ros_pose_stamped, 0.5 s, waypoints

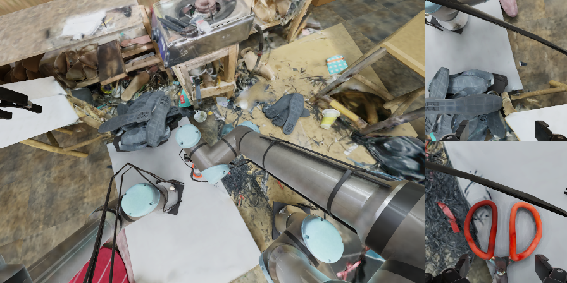R 214 137 120, -1 1 -100, -32 95 1, 88. L 190 608 504, 17 6 -98, -34 94 0, 88. Camera 73 -4 802, 33 15 -93, 18 -98 -9
right_pose: {position: {x: 0.2143, y: 0.1372, z: 0.1197}, orientation: {x: 0.160, y: -0.987, z: -0.005, w: 0.002}}
right_gripper: {position: 0.0876}
left_pose: {position: {x: 0.1902, y: 0.6082, z: 0.5037}, orientation: {x: -0.174, y: 0.981, z: 0.013, w: 0.087}}
left_gripper: {position: 0.0876}

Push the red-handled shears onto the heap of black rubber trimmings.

right_pose: {position: {x: 0.1831, y: 0.1340, z: 0.0673}, orientation: {x: 0.135, y: -0.991, z: 0.001, w: 0.001}}
left_pose: {position: {x: 0.1903, y: 0.6082, z: 0.5037}, orientation: {x: -0.175, y: 0.981, z: 0.013, w: 0.088}}
